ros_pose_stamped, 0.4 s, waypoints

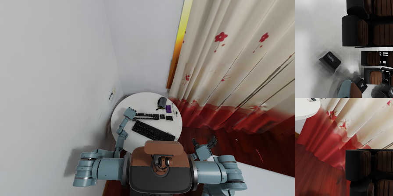R 276 -411 142, 78 1 -62, -4 100 -2, 144, tips -79 -43 124, -125 -203 92, -100 -217 87, -14 -82 62, 6 -92 53. L 589 243 12, 12 29 -95, 99 -4 12, 17, tips -71 83 100, -70 110 106, -45 115 102, -12 82 61, 8 92 54. Camera -103 67 1176, 64 1 -77, 3 -100 1
right_pose: {position: {x: 0.2764, y: -0.4107, z: 0.1417}, orientation: {x: -0.022, y: 0.900, z: -0.003, w: 0.435}}
right_gripper: {position: 0.1443}
right_thumb: {thumb_x: -0.0786, thumb_y: -0.0425, thumb_z: 0.1237}
right_index: {index_x: -0.1250, index_y: -0.2034, index_z: 0.0923}
right_middle: {middle_x: -0.1004, middle_y: -0.2169, middle_z: 0.0866}
right_ring: {ring_x: -0.0142, ring_y: -0.0818, ring_z: 0.0617}
right_little: {little_x: 0.0055, little_y: -0.0918, little_z: 0.0527}
left_pose: {position: {x: 0.5890, y: 0.2433, z: 0.0121}, orientation: {x: -0.705, y: -0.691, z: -0.148, w: 0.063}}
left_gripper: {position: 0.0165}
left_thumb: {thumb_x: -0.0712, thumb_y: 0.0830, thumb_z: 0.0995}
left_index: {index_x: -0.0703, index_y: 0.1105, index_z: 0.1059}
left_middle: {middle_x: -0.0455, middle_y: 0.1149, middle_z: 0.1023}
left_ring: {ring_x: -0.0121, ring_y: 0.0824, ring_z: 0.0610}
left_little: {little_x: 0.0083, little_y: 0.0921, little_z: 0.0543}

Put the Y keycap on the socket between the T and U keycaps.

right_gripper: {position: 0.1439}
right_thumb: {thumb_x: -0.0786, thumb_y: -0.0427, thumb_z: 0.1236}
right_index: {index_x: -0.1255, index_y: -0.2041, index_z: 0.0915}
right_middle: {middle_x: -0.1007, middle_y: -0.2174, middle_z: 0.0860}
left_pose: {position: {x: 0.5892, y: 0.2439, z: 0.0208}, orientation: {x: -0.705, y: -0.691, z: -0.147, w: 0.067}}
left_gripper: {position: 0.0149}
left_thumb: {thumb_x: -0.0715, thumb_y: 0.0826, thumb_z: 0.1000}
left_ring: {ring_x: -0.0121, ring_y: 0.0823, ring_z: 0.0610}
left_little: {little_x: 0.0083, little_y: 0.0919, little_z: 0.0538}
